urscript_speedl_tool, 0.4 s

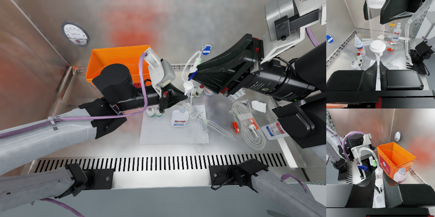R 77 198 194, -94 -7 33, 33 1 94, 17. L 69 305 195, 97 2 23, 23 -2 -97, 5. Camera 559, 0 90 44, 100 0 0

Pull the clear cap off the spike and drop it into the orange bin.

speedl(in_tool([-0.002, 0.003, 0.001, -0.01, -0.01, 0.02]), a=5) # right
rq_move(255) # right
speedl(in_tool([-0.012, 0.000, 0.000, 0.01, 0.01, 0.01]), a=5) # left
rq_move(253) # left
